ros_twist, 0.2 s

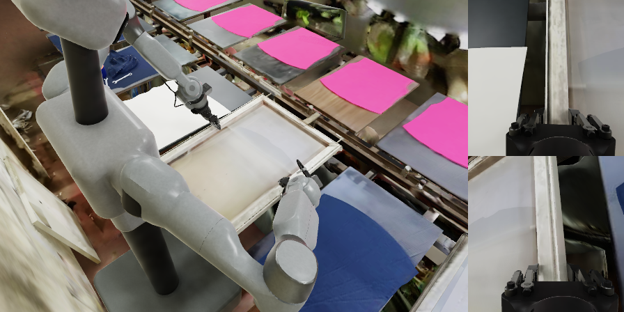R 490 -251 33, 41 48 -78, -2 -85 -53, 44. L 510 193 32, 43 -1 -90, -1 -100 1, 37. Camera -112 -634 997, 44 50 -75, 76 -66 1

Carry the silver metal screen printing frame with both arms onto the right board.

right_twist: {linear: {x: 0.002, y: -0.001, z: 0.004}, angular: {x: 0.00, y: 0.00, z: 0.00}}
right_gripper: {position: 0.000}
left_twist: {linear: {x: 0.003, y: 0.004, z: 0.001}, angular: {x: 0.00, y: 0.00, z: 0.00}}
left_gripper: {position: 0.000}
